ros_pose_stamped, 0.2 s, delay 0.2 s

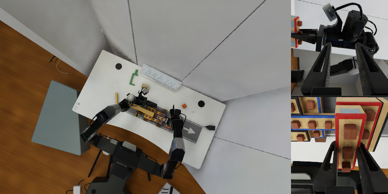R 354 -210 137, -1 0 -100, 1 -100 0, 31. L 419 -41 248, 16 -98 7, 22 10 97, 40. Camera 330 -4 1430, 10 4 -99, 41 -91 0
right_pose: {position: {x: 0.3539, y: -0.2100, z: 0.1366}, orientation: {x: -1.000, y: -0.003, z: 0.007, w: 0.000}}
right_gripper: {position: 0.0313}
left_pose: {position: {x: 0.4187, y: -0.0412, z: 0.2481}, orientation: {x: 0.670, y: 0.134, z: -0.025, w: 0.729}}
left_gripper: {position: 0.0399}

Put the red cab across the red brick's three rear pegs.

right_pose: {position: {x: 0.3512, y: -0.2114, z: 0.1164}, orientation: {x: -1.000, y: -0.007, z: 0.025, w: -0.003}}
right_gripper: {position: 0.0005}
left_pose: {position: {x: 0.4188, y: -0.0412, z: 0.2480}, orientation: {x: 0.671, y: 0.135, z: -0.024, w: 0.729}}
left_gripper: {position: 0.0389}
